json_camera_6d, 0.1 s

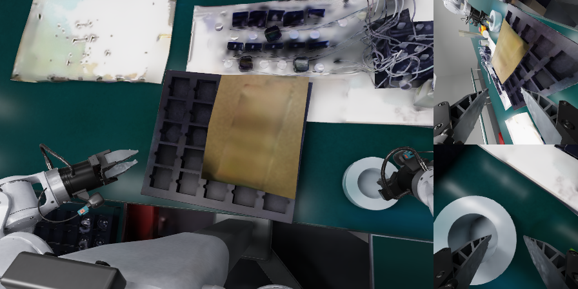R 431 72 755, 9 -6 99, 85 -52 -11, 56. L -199 26 727, 83 -37 42, -25 42 87, 59. Camera 879, -22 -16 -96
{"right": {"position": [0.431, 0.072, 0.755], "rotation": [-0.525, -0.851, -0.004, 0.846, -0.522, -0.105], "gripper": 0.056}, "left": {"position": [-0.199, 0.026, 0.727], "rotation": [0.495, 0.830, -0.257, -0.254, 0.422, 0.870], "gripper": 0.059}}

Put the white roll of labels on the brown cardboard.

{"right": {"position": [0.431, 0.072, 0.759], "rotation": [-0.526, -0.851, -0.001, 0.846, -0.523, -0.103], "gripper": 0.056}, "left": {"position": [-0.199, 0.026, 0.727], "rotation": [0.496, 0.830, -0.257, -0.255, 0.422, 0.870], "gripper": 0.060}}
